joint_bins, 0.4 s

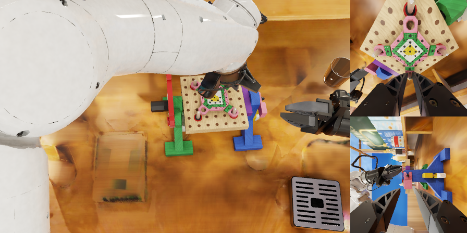R joints -24 -24 -26 -67 119 40 78, 389 -233 127, 24 97 0, 0 0 -100, 35. L joints -36 -96 50 -83 23 -34 -11, 466 -96 161, 24 -21 -95, 67 74 1, 19. Camera 94 39 784, 42 -1 -91, -4 -100 0

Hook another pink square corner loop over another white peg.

128 128 128 128 128 128 128 102 132 123 129 140 126 115 129 0
